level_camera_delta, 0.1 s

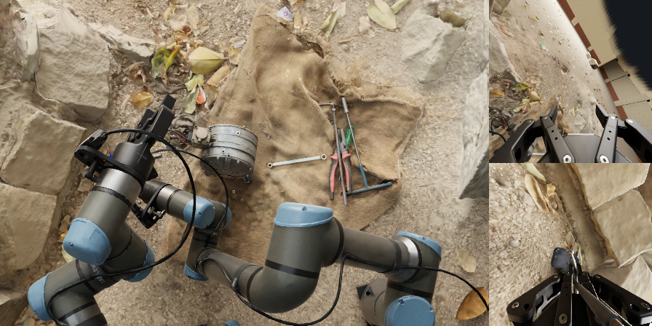R -358 1379 104, -82 48 32, -26 -80 53, 11. L -164 901 214, 30 39 87, 59 -79 15, 80. Camera 1439, 0 99 11, 100 0 0

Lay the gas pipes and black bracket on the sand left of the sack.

R501498499500500500526 L500500500500500500501
